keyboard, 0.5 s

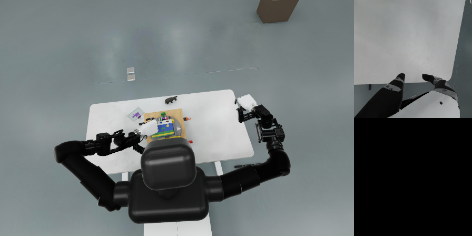R 362 978 628, -25 93 26, -23 -32 92, 30, tips -3 141 199, -2 174 212, -20 118 166, -41 123 160, -62 131 156. L -173 1000 500, -10 80 59, 98 0 18, 2, tips 14 127 198, 15 152 213, 27 115 170, 49 119 164, 70 124 158. Camera 1151, -1 87 49, 100 1 0

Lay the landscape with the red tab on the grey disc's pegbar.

R> x1 L> f12 w4 x2
